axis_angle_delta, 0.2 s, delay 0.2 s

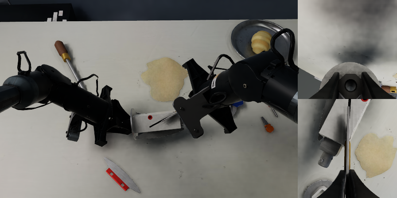R 342 -84 136, 32 24 -92, 76 52 40, 3. L 324 74 53, -13 -72 -68, 98 1 -20, 26. Camera 66 22 640, 49 -1 -87, -1 -100 0

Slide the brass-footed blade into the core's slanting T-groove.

right position: -0.1 -0.5 0.2; rotation: 0.45 -0.85 -0.25 0.7; gripper: 0.0
left position: -0.1 -0.2 0.1; rotation: -0.68 0.72 -0.16 0.4; gripper: 0.0
